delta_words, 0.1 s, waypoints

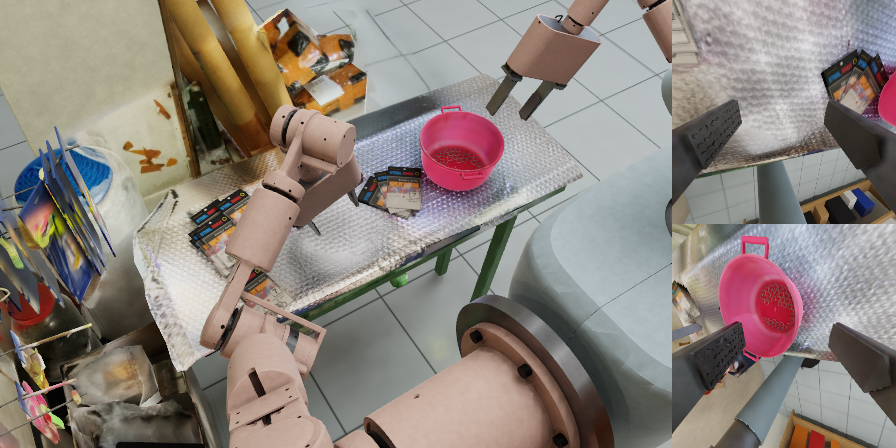R 336 820 888, -40 91 -14, 86 42 30, 82. L -5 896 691, 20 94 26, 80 -31 52, 81. Camera 959, 0 80 60, 100 0 0

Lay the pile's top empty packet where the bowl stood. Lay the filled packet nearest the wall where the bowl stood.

R right 0 tipaway 0 L left 102 down 22 near 104 tipnear 13 ccw 7 tipleft 8 open 1
